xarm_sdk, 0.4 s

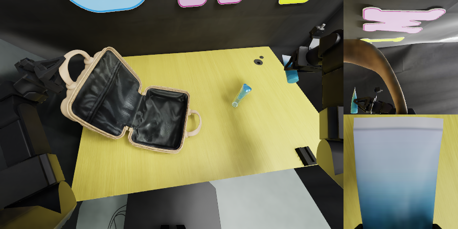R 642 -457 232, 42 -7 -91, -16 -99 0, 42. L 560 344 321, 66 -71 26, -20 17 97, 7. Base. Camera 218 26 610, 49 -2 -87, 0 -100 2
right.set_servo_cartesian([641.9, -457.4, 231.6, -179.9, -25.2, -9.5])
right.set_gripper_position(361)
left.set_servo_cartesian([559.7, 343.5, 320.8, 75.1, -1.5, 43.5])
left.set_gripper_position(63)
base.move(0.0, 0.0, 0.0)

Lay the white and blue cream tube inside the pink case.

right.set_servo_cartesian([642.0, -457.2, 231.4, -179.8, -25.2, -9.5])
right.set_gripper_position(313)
left.set_servo_cartesian([571.8, 318.0, 319.1, 75.2, -1.8, 42.4])
left.set_gripper_position(32)
base.move(-8.9, 17.4, 0.7)
